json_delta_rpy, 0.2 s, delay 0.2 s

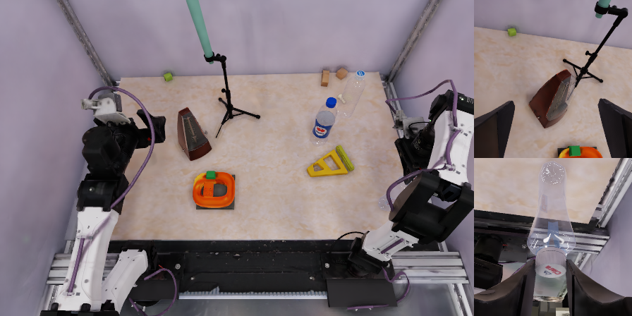R 199 -441 198, -3 1 -100, 16 -99 -1, 29. L 312 272 327, 98 -13 -14, -9 -96 27, 88. Camera -170 12 966, 49 3 -87, 0 -100 -3

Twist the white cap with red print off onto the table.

{"right": {"position": {"x": 3.2, "y": 6.8, "z": 11.2}, "rotation": {"roll": -0.6, "pitch": -1.7, "yaw": -2.8}, "grip": 0.00}}
